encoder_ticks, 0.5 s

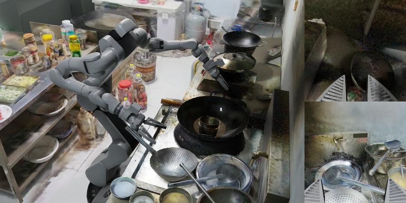R joints -127 3 8 -164 6 -17 5, 355 -258 267, 94 0 -34, -1 -100 -2, 119. L joints 73 53 -35 -98 -66 57 -4, 524 558 146, 71 -3 -71, 16 -97 20, 39. Base. Camera 839 -1376 1310, -35 75 -56, 90 43 0
605,2083,2135,184,2119,1852,2102,119,2877,2653,1655,935,1295,2692,2006,39,0,0,2048

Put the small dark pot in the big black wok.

605,2083,2135,184,2119,1852,2102,119,2806,2656,1762,1029,1342,2621,1976,40,0,0,2048
